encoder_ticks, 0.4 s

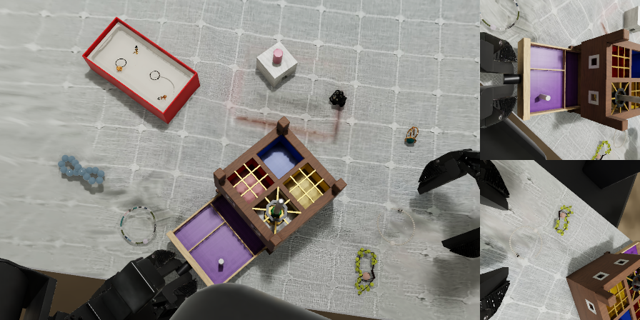R joints -97 -49 152 -81 -33 -32 37, 320 -238 52, -27 50 -82, 89 46 -1, 78. L joints 103 121 22 -130 57 -12 47, 185 139 35, 47 -42 -78, -67 -74 0, 15. Camera 154 39 867, 26 4 -97, 14 -99 0
946,1495,3775,1126,1670,1683,2472,78,3217,3424,2303,566,2702,1908,2586,15

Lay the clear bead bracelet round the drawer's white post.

946,1495,3771,1126,1671,1679,2468,77,3219,3422,2298,568,2701,1908,2580,0
